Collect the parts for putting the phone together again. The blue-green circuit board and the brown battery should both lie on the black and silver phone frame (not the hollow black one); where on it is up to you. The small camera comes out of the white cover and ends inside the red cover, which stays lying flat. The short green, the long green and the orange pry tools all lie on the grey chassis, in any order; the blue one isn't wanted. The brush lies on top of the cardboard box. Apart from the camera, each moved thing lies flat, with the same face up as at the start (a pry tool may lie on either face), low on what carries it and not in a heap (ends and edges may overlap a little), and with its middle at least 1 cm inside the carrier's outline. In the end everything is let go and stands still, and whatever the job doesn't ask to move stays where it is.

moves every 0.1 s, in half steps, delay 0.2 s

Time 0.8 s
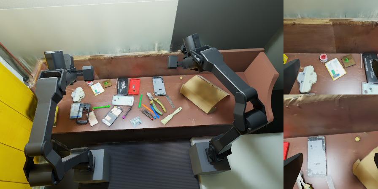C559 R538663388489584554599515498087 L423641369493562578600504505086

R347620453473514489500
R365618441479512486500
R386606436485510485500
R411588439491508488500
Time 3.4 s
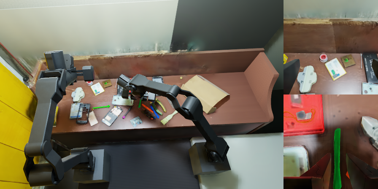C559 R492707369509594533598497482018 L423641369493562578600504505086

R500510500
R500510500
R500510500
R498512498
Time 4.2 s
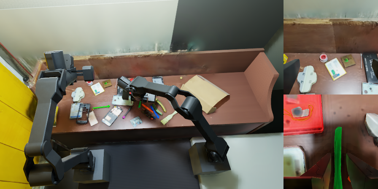C559 R492710369509594533598497482018 L423641369493562578600504505086

R500510498
R500510500
R500510500
R500500500
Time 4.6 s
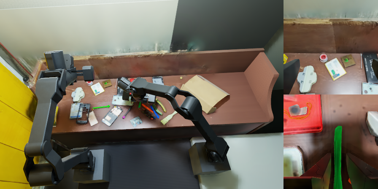C559 R493712369509594533598497482018 L423641369493562578600504505086

hold
hold
hold
hold
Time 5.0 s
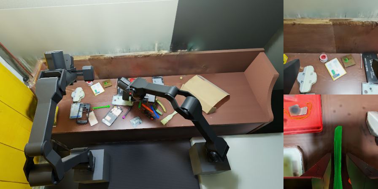C559 R493712369509594533598497482018 L423641369493562578600504505086

R500500500500500500482
R500500500500500500482
R500500500500500500494
R502500500500500500495
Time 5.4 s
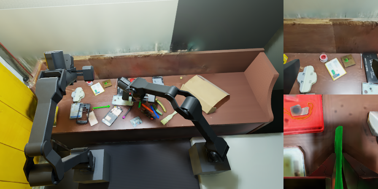C559 R492712369508594534598498482006 L423641369493562578600504505086

R500500500500500500495
R502502500500500500495
R505476503
R509452504
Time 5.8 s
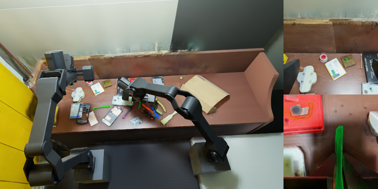C559 R492712369508594534598498482006 L423641369493562578600504505086

R526432517500484502495
R540426526500468502495
R529454520500476500495
R508482507502492500495
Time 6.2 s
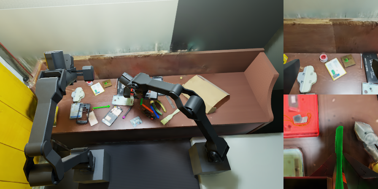C559 R497701372505594533600498492006 L423641369493562578600504505086

R495498497
hold
hold
hold
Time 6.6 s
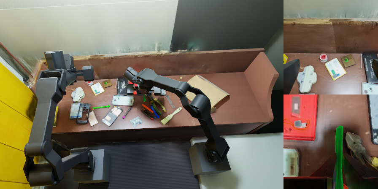C559 R499699372504594534600497496006 L423641369493562578600504505086

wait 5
R515506513
R554518544498498500495
R604534574
R632540582498496500495
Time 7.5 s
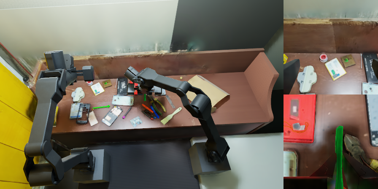C559 R506701378503594533600498496006 L423641369493562578600504505086

R629536569
R589524542
R536510517
R505502503
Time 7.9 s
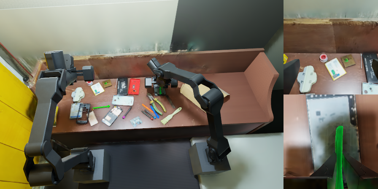C559 R527707390502595533600498497006 L423641369493562578600504505086

hold
hold
hold
hold
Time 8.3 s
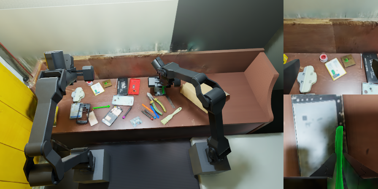C559 R527707390502595533600499498006 L423641369493562578600504505086

R500504500
R500508500500498500495
R500512498
R500512498
R498510500
R500506498
hold
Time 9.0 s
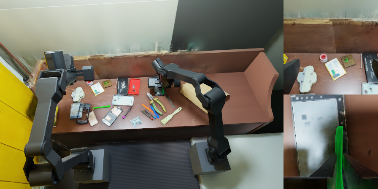C559 R527709390502595533600499498006 L423641369493562578600504505086

hold
hold
R500498500500498500514
R500498500500498500514
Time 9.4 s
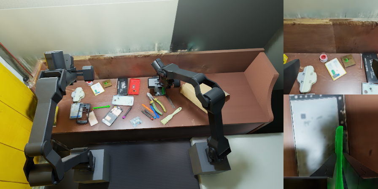C559 R527709390502595532600499498006 L423641369493562578600504505086

R497480497500500500512
R494464493
R480448482502484500500
R471442471502468500500
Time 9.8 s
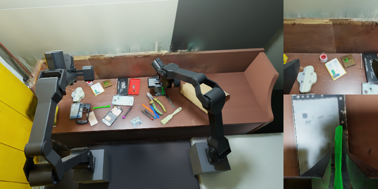C559 R526704389501595533600499500017 L423641369493562578600504505086

R479464480500476500500
R492488493498490500500
hold
hold
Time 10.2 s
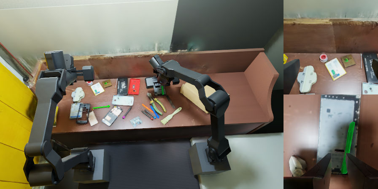C559 R523698386497594533599499513017 L423641369493562578600504505086

hold
hold
R487506488500492500500
R454514465500468500500
R419528429500440498500
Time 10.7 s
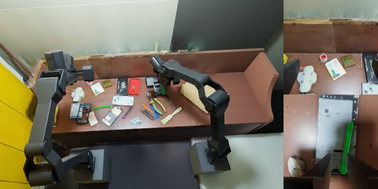C559 R521699384496595532598499517017 L423641369493562578600504505086

R400536403500420500500
R403538392500418500500
R423532400500428500500
R455520432500452502500
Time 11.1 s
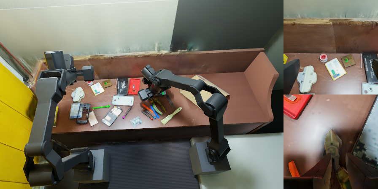C559 R505705367481595526580499560017 L423641369493562578600504505086

R482506473500480502500
hold
hold
hold
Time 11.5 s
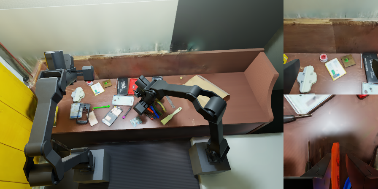C559 R500708359476595521566500575017 L423641369493562578600504505086

hold
R502502498
R501506496
R500508492
R499504494
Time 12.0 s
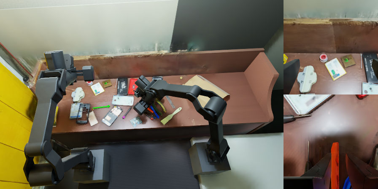C559 R500708358476595521566500575017 L423641369493562578600504505086

R500506498
R500508500
R500510500
R502512500
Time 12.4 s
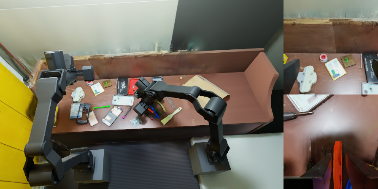C559 R500709358475595521566500575017 L423641369493562578600504505086

R500510500
R500510500
R500510500
R500510500
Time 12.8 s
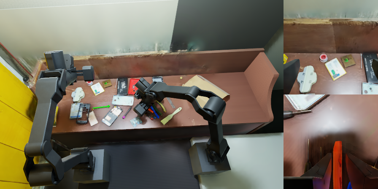C559 R500711358476595521566500575017 L423641369493562578600504505086

R500510500
R500500500
hold
hold
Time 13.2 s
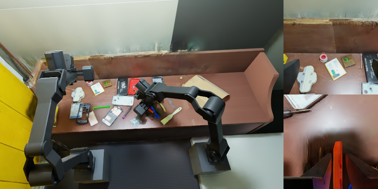C559 R500712358475595521566500575017 L423641369493562578600504505086

hold
hold
R500500500500500502483
R502500500500500500483
